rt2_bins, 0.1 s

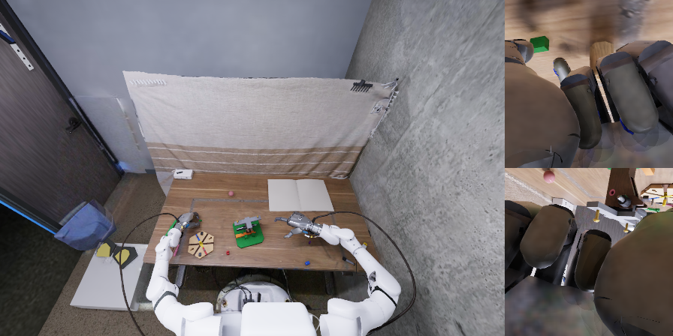R 494 -122 197, -6 72 -69, -79 -46 -41, 92, tips -25 -114 238, -28 -219 239, 4 -138 136, 28 -137 128, 36 -151 114. L 640 418 25, 19 -39 -90, 93 37 4, 24, tips -53 151 220, -51 183 221, -24 140 124, -1 144 121, 16 150 113. Camera -42 73 1317, 67 -2 -74, -2 -100 1

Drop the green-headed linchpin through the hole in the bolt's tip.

0 128 128 128 128 128 128 1 128 128 128 128 128 128 128 128 128 128 128 128 128 128 128 129 127 126 128 128 128 186 128 128 128 128 128 128 128 128 128 128 128 128 128 128 128
